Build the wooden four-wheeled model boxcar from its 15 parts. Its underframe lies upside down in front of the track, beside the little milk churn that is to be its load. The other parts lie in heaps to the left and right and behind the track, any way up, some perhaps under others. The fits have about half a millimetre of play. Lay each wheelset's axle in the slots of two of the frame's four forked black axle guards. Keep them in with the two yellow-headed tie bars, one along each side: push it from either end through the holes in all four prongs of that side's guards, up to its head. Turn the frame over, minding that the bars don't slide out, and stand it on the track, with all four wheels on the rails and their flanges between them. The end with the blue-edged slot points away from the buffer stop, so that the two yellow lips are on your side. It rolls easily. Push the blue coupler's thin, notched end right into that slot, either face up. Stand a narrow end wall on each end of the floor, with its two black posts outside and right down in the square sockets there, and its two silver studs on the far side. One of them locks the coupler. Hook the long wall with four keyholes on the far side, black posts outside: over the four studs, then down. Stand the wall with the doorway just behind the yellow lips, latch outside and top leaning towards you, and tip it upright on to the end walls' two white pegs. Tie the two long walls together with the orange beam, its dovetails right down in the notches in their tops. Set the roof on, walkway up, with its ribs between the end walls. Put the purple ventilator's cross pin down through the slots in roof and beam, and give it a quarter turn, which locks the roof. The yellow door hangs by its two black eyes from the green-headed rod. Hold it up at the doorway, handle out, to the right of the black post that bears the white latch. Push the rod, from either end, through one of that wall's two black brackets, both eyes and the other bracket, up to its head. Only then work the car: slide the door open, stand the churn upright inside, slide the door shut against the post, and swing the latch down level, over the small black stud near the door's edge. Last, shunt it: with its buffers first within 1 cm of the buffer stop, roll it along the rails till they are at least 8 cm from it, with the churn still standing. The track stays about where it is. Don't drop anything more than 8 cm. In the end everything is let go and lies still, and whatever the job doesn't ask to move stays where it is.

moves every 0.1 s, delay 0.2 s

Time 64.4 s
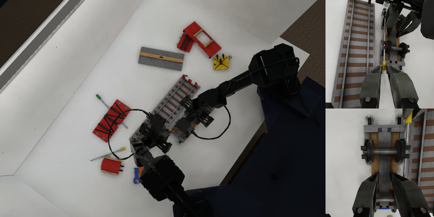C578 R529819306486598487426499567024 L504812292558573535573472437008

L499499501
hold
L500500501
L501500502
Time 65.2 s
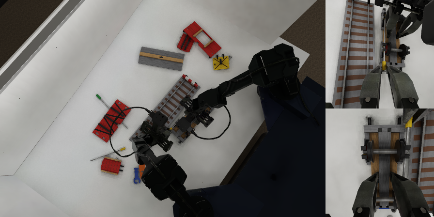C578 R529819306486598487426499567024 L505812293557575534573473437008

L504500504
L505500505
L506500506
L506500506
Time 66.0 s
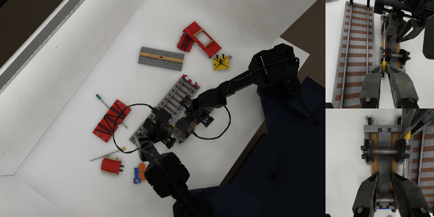C578 R529819306486598487426499567024 L508812297557575534573473437008

L503501504
L501501502
L501501501
hold
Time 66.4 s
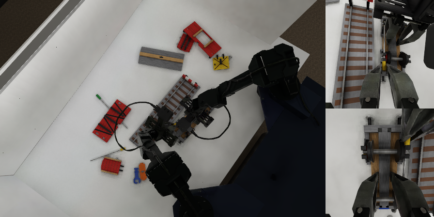C578 R529819306486598487426499567024 L510812298557575534573474436008

L501501501499499499514
L500500501500499499510
L501500501500500500507
L496500500
L495501499
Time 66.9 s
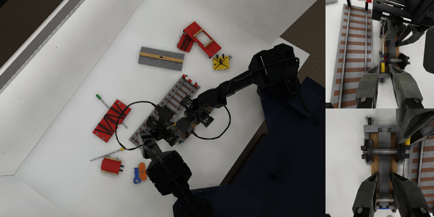C578 R529819306486598487426499567024 L511812299558575533572473436017

L496501499
L497500499
L497500499
L498500499
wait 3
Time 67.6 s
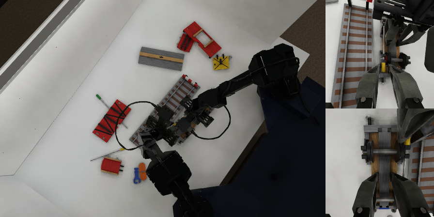C578 R529819306486598487426499567024 L510812298557575533572473436017

hold
L491488495
L483476490
L473465494500494501500
L470461502500488502500
L468461509500483503500
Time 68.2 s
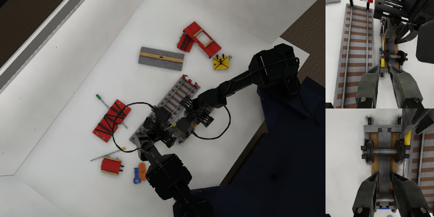C578 R529819306486598487426499567024 L506806296557575534574472439017

L468462513500480503500
L468464514500479503506
L468466514500479504507
L468469512500478504500
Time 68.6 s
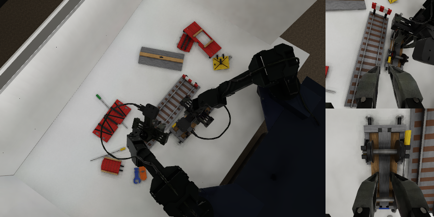C578 R529819306486598487426499567024 L496795298547577543585472456018

L468470512500478504500
L469472510500478504500
L469474509500478505500
L470476507500478505500
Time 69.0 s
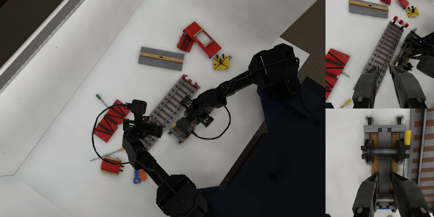C578 R529819306486598487426499567024 L485785302530580553596474486023

L471478506500478505500
L472481505500478505500
L473482505500478505500
L475485504500479505500
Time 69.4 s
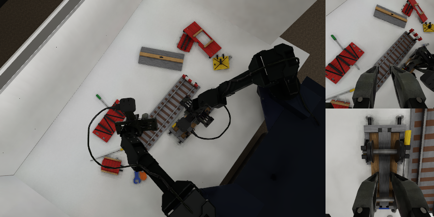C578 R529819306486598487426499567024 L475779303511582556596477515023

L477486504500479505500
L479489503500479505500
L481490503500480506500
L483493501499481506500
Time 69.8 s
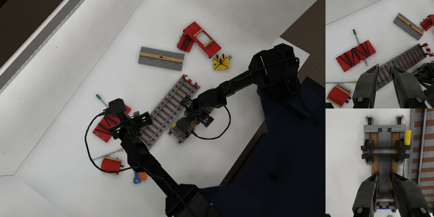C578 R529819306486598487426499567024 L468776303494583555590480540023

L484496499499481506500
L486497499499482506500
L489500498499484506500
L491503497498485505500
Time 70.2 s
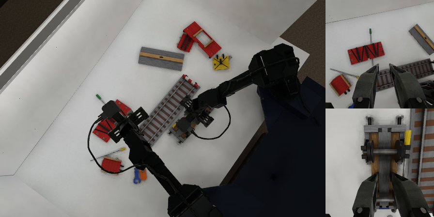C578 R529819306486598487426499567024 L461776301476584549575484564023

L493505496498486505500
L494507495498486505500
L495510494497487504500
L497513494497486504500
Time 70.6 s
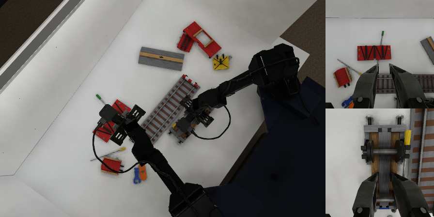C578 R529819306486598487426499567024 L457777298461583539555488582023

L498515492496485504500
L499518490496484504500
L500520489496484504500
L501523488496483504500
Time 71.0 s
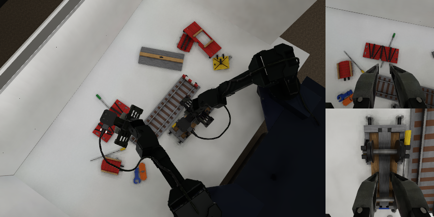C578 R529819306486598487426499567024 L455781295450582527535491593023

L503525486496482503500
L506527485496482503500
L507529483495481503500
L509531483495481503500
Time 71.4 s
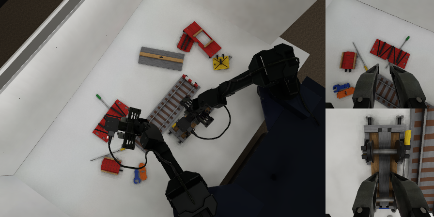C578 R529819306486598487426499567024 L455789289443581511509493599023

L511533482496481503500
L513532482496483503500
L512529484496486502500
L511524487496489502500
